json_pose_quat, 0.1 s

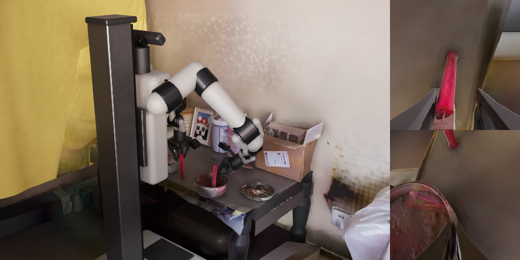R 347 -78 60, -33 69 -65, 94 15 -31, 6. L 292 100 107, 0 0 -100, -100 1 0, 44. Camera -1063 -1122 905, 72 60 -34, 64 -77 0
{"right": {"position": [0.347, -0.078, 0.060], "rotation": [0.394, -0.636, -0.648, -0.144], "gripper": 0.006}, "left": {"position": [0.292, 0.100, 0.107], "rotation": [0.001, -0.704, 0.710, 0.003], "gripper": 0.044}}

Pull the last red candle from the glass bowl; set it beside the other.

{"right": {"position": [0.347, -0.078, 0.061], "rotation": [0.394, -0.635, -0.648, -0.144], "gripper": 0.000}, "left": {"position": [0.293, 0.087, 0.165], "rotation": [0.005, -0.704, 0.710, -0.003], "gripper": 0.045}}
